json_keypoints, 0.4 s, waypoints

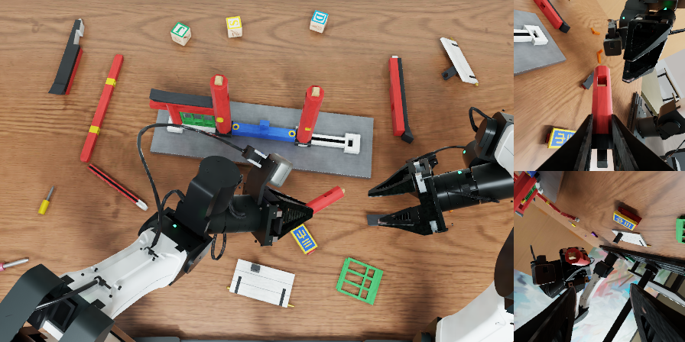R 236 -170 143, -12 90 -42, -72 -38 -59, 53. L 230 -47 133, 15 -92 -37, -60 -38 70, 20. Camera 31 37 885, 33 -1 -94, 1 -100 1
{"right": {"points": [251.1, -278.0, 193.4, 262.2, -156.5, 164.2, 210.0, -183.9, 121.2]}, "left": {"points": [212.4, 63.2, 177.7, 218.3, -54.3, 146.9, 242.2, -39.1, 119.2]}}

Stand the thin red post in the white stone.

{"right": {"points": [269.0, -226.4, 185.9, 271.6, -102.0, 169.6, 227.4, -129.8, 117.3]}, "left": {"points": [212.4, 63.1, 177.8, 222.2, -52.0, 142.5, 238.4, -41.7, 123.8]}}
